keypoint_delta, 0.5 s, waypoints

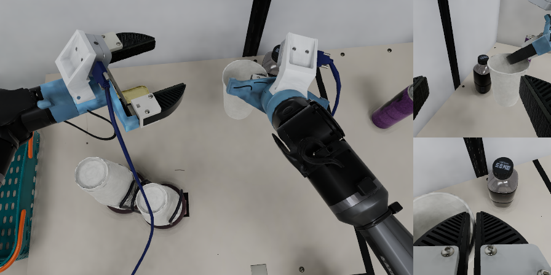R 111 485 279, -2 71 71, 97 17 -15, 6. L -75 417 268, 84 23 49, 50 -1 -86, 95. Camera 720, -1 95 32, 100 1 0

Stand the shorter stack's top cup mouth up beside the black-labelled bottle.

R478556523540501501527499495 L488498509500502510485502511
